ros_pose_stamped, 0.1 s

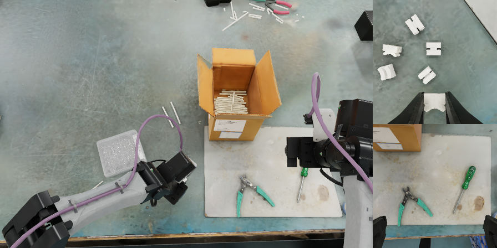R 275 -349 299, 44 -1 -90, 0 -100 1, 90. L 255 -12 73, 26 -18 -95, -65 -76 -3, 18. Camera 12 -48 907, 49 0 -87, 0 -100 0
right_pose: {position: {x: 0.2747, y: -0.3489, z: 0.2994}, orientation: {x: 0.974, y: 0.000, z: 0.227, w: 0.007}}
right_gripper: {position: 0.0896}
left_pose: {position: {x: 0.2546, y: -0.0124, z: 0.0735}, orientation: {x: 0.926, y: -0.343, z: 0.153, w: 0.040}}
left_gripper: {position: 0.0181}

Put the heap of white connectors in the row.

left_pose: {position: {x: 0.2260, y: -0.0181, z: 0.0746}, orientation: {x: 0.864, y: -0.504, z: 0.015, w: 0.008}}
left_gripper: {position: 0.0046}
